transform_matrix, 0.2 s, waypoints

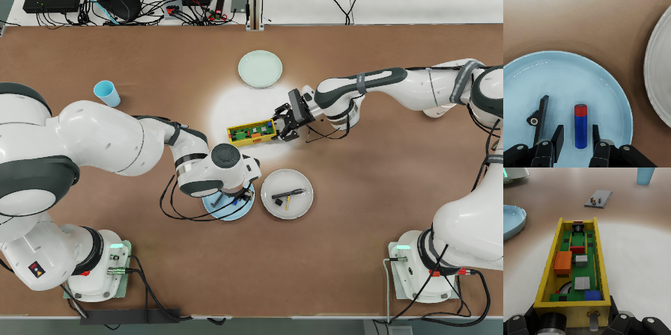R 455 -48 20, -16 83 -54, 98 20 0, 71. L 187 85 34, -2 -1 -100, -36 -93 2, 36. Camera -91 17 1055, 35 1 -94, 0 -100 -1
right matrix: -0.110 0.980 -0.164 0.455 0.525 0.198 0.828 -0.048 0.844 0.005 -0.536 0.020; gripper: 0.071
left matrix: 0.932 -0.361 -0.018 0.187 -0.362 -0.932 -0.014 0.085 -0.012 0.020 -1.000 0.034; gripper: 0.036

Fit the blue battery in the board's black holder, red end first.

right matrix: -0.105 0.981 -0.164 0.455 0.525 0.195 0.829 -0.048 0.845 0.001 -0.535 0.010; gripper: 0.030
left matrix: 0.935 -0.354 -0.001 0.190 -0.354 -0.935 -0.002 0.079 0.000 0.003 -1.000 0.022
